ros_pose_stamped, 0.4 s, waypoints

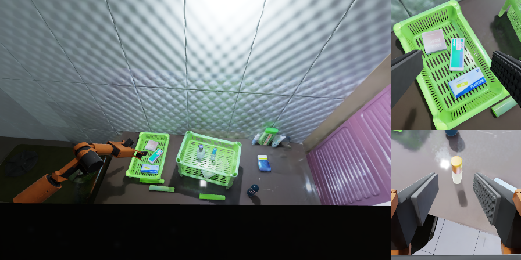R 125 -365 139, 55 14 -82, 23 -97 -1, 41. L 489 286 188, 46 -31 -83, -56 -83 0, 72. Base. Camera 57 0 965, 59 0 -81, 1 -100 0
right_pose: {position: {x: 0.1251, y: -0.3651, z: 0.1393}, orientation: {x: -0.948, y: -0.109, z: -0.297, w: 0.039}}
right_gripper: {position: 0.0412}
left_pose: {position: {x: 0.4894, y: 0.2859, z: 0.1877}, orientation: {x: 0.915, y: -0.278, z: 0.280, w: 0.086}}
left_gripper: {position: 0.0718}
base: {forward: 0.0000, left: 0.0000, turn_left: 0.000}

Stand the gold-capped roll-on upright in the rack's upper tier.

right_pose: {position: {x: 0.1571, y: -0.3608, z: 0.0745}, orientation: {x: -0.949, y: -0.105, z: -0.294, w: 0.035}}
right_gripper: {position: 0.0426}
left_pose: {position: {x: 0.4894, y: 0.2859, z: 0.1878}, orientation: {x: 0.915, y: -0.278, z: 0.280, w: 0.086}}
left_gripper: {position: 0.0726}
